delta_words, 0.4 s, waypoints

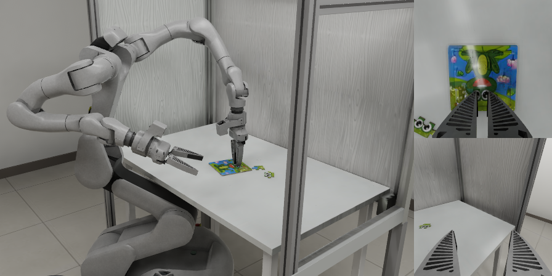R -33 627 1446, 93 34 -12, -12 -1 -99, 119. L 136 796 1862, 3 100 1, -40 1 92, 21. Camera 814, 0 34 94, 100 0 0

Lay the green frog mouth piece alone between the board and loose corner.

L down 2 tipaway 0 open 1
